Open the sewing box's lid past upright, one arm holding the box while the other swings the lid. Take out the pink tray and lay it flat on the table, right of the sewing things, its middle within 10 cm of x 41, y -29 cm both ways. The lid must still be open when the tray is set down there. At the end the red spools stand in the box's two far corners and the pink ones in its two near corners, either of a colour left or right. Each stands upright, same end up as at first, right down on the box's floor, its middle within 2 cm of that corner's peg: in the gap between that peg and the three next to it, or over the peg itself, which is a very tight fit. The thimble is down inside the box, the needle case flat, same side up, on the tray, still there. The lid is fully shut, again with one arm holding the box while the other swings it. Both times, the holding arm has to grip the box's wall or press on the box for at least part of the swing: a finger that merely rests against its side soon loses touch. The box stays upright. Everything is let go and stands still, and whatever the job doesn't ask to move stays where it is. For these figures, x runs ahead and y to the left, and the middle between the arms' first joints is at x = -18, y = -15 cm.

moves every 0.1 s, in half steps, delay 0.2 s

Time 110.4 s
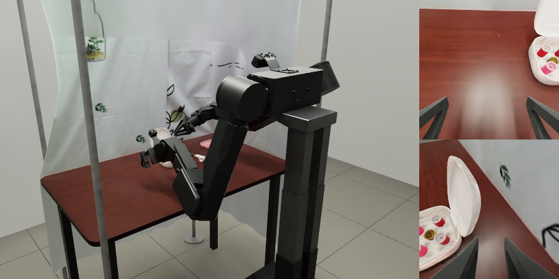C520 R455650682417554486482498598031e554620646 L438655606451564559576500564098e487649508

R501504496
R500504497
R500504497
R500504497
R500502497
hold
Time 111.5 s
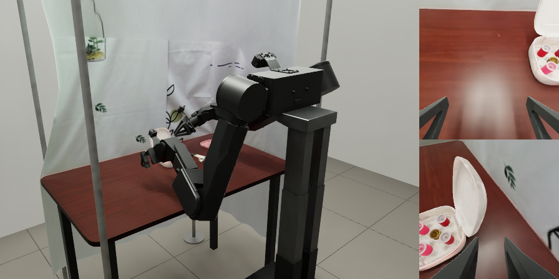C520 R455651681417554483480500598031e554620646 L438655606451564558576500565098e487649509

L543510589509506505500
L559518613509508502500
L553518611506506505500
L542528596504506501500
L532538574503504500500
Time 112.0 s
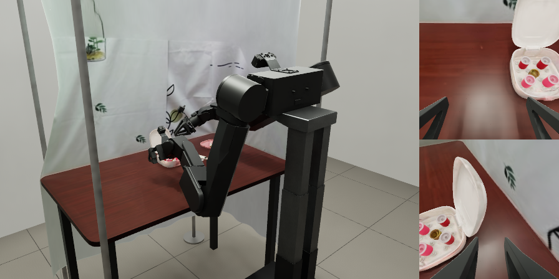C520 R455651681417554483480500598031e554620646 L445655621448557563578501563098e491652519

L512540539
L507538522
L504518514
L504508511
L504500511
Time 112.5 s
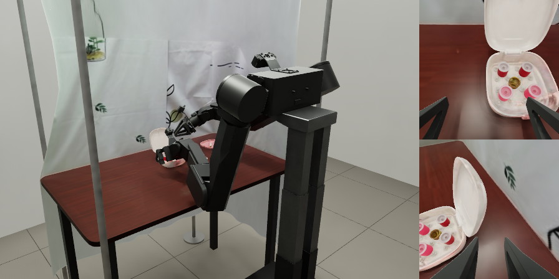C520 R455651681417554483480500598031e554620646 L449662633449555566579500562098e494653529

L505500510
L505500510
L505502510
L504500508
hold
hold
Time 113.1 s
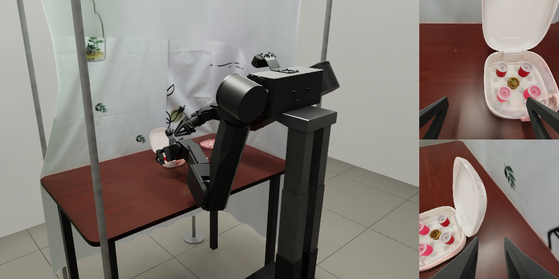C520 R455651681417554483480500598031e554620646 L450662634449555566579499562098e494653530

hold
hold
R497496500500498500512 L503502497
R494492500500498500512 L504502495
R490494497501500498508 L504508495
R487500491 L504516495
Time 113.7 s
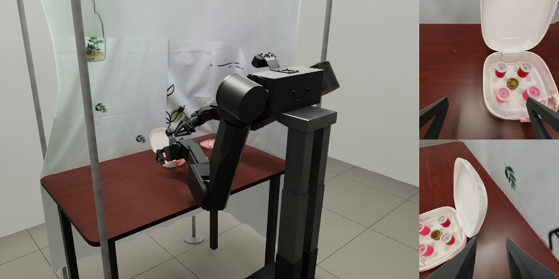C520 R455650681417553482479501598039e553619646 L450662635449555566579500562098e494653530

R476504479 L504524495
R466504469 L505530494
R463504461 L506534492
R467504464 L509536492
R481506479 L511532491
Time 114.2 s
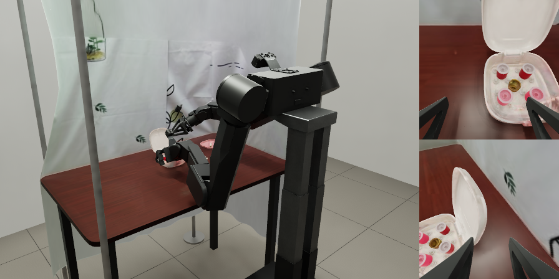C520 R451649679417553483481501598043e551618646 L449663635448553566579500562098e494653530

R493506489 L511526491497502495500
R498506496 L509518492
R500506497 L508516491
R500506497 L505516491
R500506497 L505516491
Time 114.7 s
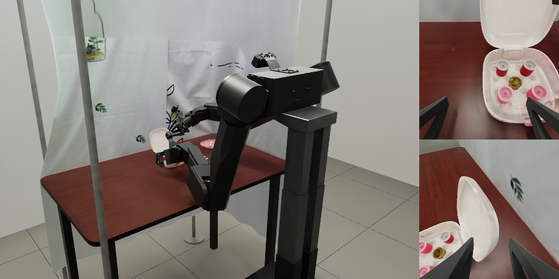C520 R447649676417552483481502598043e549618644 L449666635448554566579500561098e495653530

R498504496 L505512491
L504510493
L504510493
L505510494
L504508495
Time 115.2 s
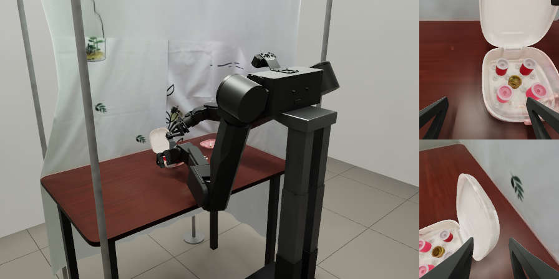C520 R447650676417554483480500598043e549617644 L450666635449554567579500561098e495653530

L504508495
L502508494
L502508494
L503508497
L501508498
L500508497
L500508497
L501508498
L501508498
L500508497
R494500495 L500508497
R489500491 L501508498
R494498485 L501508498
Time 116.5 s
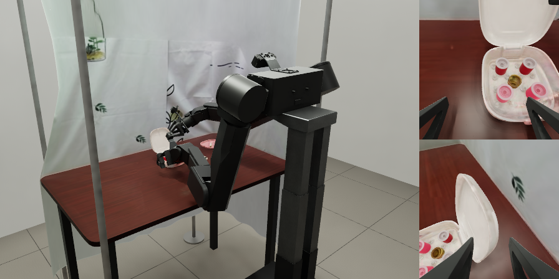C520 R447650676417554483480500598043e549618644 L450666635449554567579499561098e495653530

R503498484 L500508497
R510494488502498504500 L500508497
R516494487502500507500 L500508497
R520494486510500506500 L501508498
R520492480516498509500e526550469 L500508497
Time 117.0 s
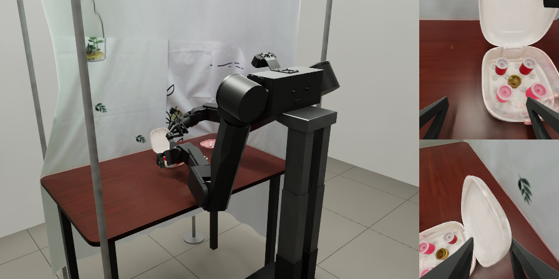C520 R447650672418555483478498597043e549621641 L450666635449554567579499561098e495653530

R521494478520498507500e532548475 L503508497
R527502481526496504500 L501508498
R527502484525498505500 L500508497
R527506486523498504500 L500508497
R529510488523498504500 L500508497
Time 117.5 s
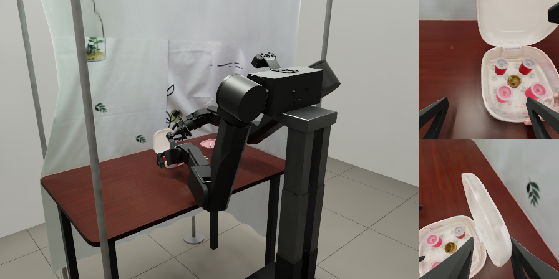C520 R451650665417554488475483595043e554631633 L450666635449554567579499561098e495653530

R529514491524498502500e548528502 L501508498
R531520495520500501500e551526504 L497500500
R535524496517500499500 L493492505
R536524501508506499500 L495478503
R536522504503510500500 L496466505
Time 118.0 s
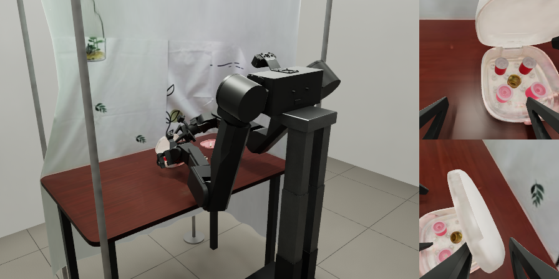C520 R456653661415553495474467590043e562638630 L450666635449555567579499561098e495653529

R537524513500512500500 L486458483500498503500
R537524515502512501500e543518499 L474450462500496503500
R532522514503510500500e540514505 L459442431500494503500
R530522507503504497500 L449432418502494501500
R519516503500504500500 L445424417503494505500
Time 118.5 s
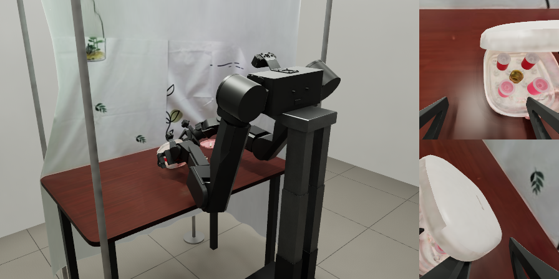C520 R461658661415552503481465592043e568643626 L451666629453562562579499561098e494653526

R515512504500504500500 L448418425505494507500
R515510507500506500500 L461428444506496505500
R516510509 L466436460508496506500
R518510510500504500500e527502512 L476448485508498506500
R521510515500506500500e527502515 L483456499508498506500
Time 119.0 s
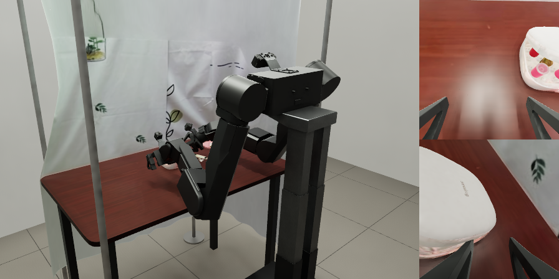C520 R465662661416553506484464592043e572645626 L443660609453567557577500564098e490651512

R531510519494508498500 L488460508508498506500
R536508520486514501500 L487460510509498508500
R540488521481520504500 L487460510509500508500
R544472522481524504500 L487462510509500508500
R535444517482524509500 L486468507508498506500
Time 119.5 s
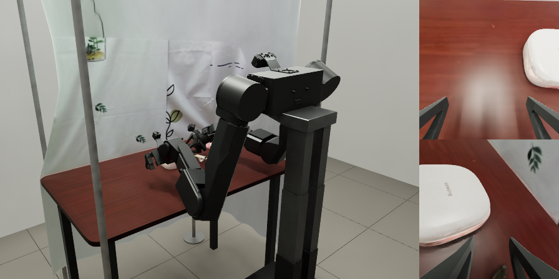C520 R470664664417555509490470595043e576646625 L443658607453568557577500564098e489650510

R532430512482522509500e505512473 L489480504
R525438511484522510500e506510481 L492484504
R522458511486522507500 L495488503
R516482503489512504500 L496494502
R507492498495504503500 L497496500
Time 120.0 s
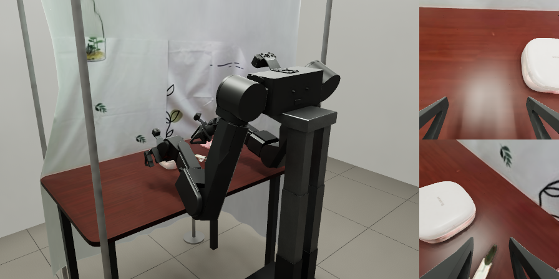C520 R477653667418554517510485598043e577649619 L442655608451565559577499564098e489650510

R507496504
R506496505
R506496505
R506498505
R506498505
R506500502
